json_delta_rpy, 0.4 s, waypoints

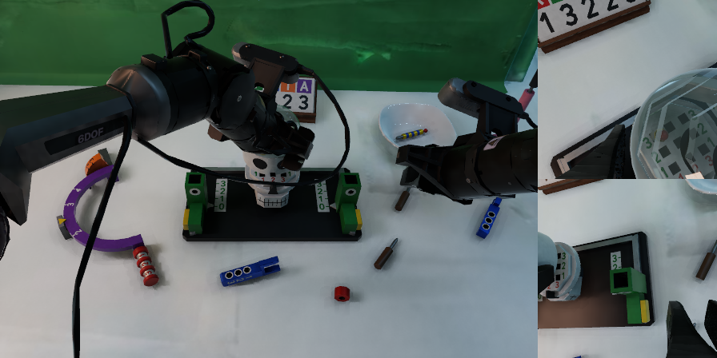R 397 -166 120, 55 28 -79, -3 -94 -35, 20. L 464 20 109, 51 -28 -82, -47 -88 1, 80. Camera 17 30 537, 67 -1 -75, 1 -100 3

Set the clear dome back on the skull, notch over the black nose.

{"right": {"position": {"x": -0.1, "y": -0.8, "z": 0.0}, "grip": 0.21}, "left": {"position": {"x": -2.2, "y": -1.9, "z": -16.7}, "rotation": {"roll": 0.4, "pitch": 0.7, "yaw": -0.1}, "grip": 0.69}}
